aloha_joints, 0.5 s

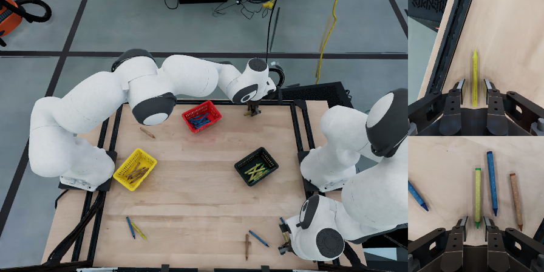R joints 57 16 0 -165 -10 181 95, -289 -312 20, 0 0 -100, 33 -94 0, 23. L joints 18 56 12 -80 -17 140 -31, 305 -215 24, 2 -10 -99, -94 -33 1, 28. Camera -312 4 1016, 44 1 -90, 1 -100 -1
[0.306, 0.983, 0.204, -1.398, -0.289, 2.450, -0.535, 0.33, 0.991, 0.272, 0.005, -2.886, -0.166, 3.152, 1.655, 0.27]

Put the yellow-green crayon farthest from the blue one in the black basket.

[0.305, 0.989, 0.201, -1.398, -0.290, 2.481, -0.532, 0.33, 0.991, 0.272, 0.005, -2.886, -0.166, 3.152, 1.655, 0.27]
